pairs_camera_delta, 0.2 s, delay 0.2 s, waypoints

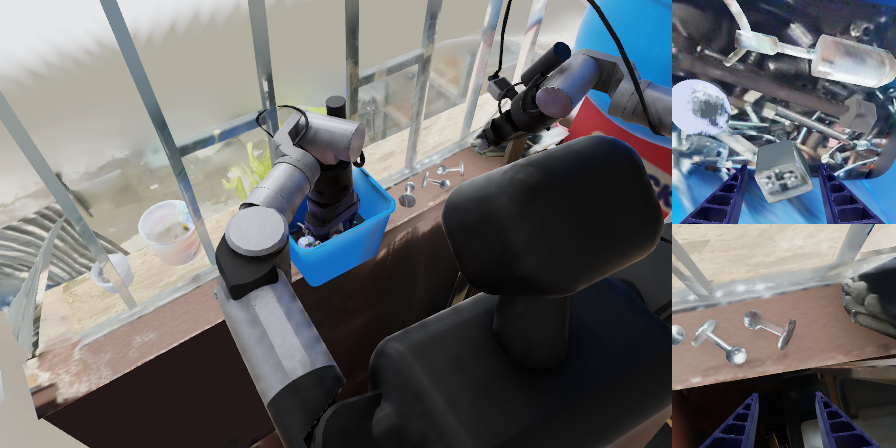R 357 -183 1087, -23 17 96, 90 -33 28, 39. L 2 33 990, 5 62 78, 72 -56 40, 50. Camera 884, 0 -63 -78

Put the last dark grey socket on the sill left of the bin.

R: position x=-1 y=+0 z=+1 rotation rx=-0.1 ry=+0.0 rz=+0.3 grip=+1 | L: position x=-2 y=+4 z=+5 rotation rx=+0.1 ry=-0.3 rz=+0.3 grip=-42
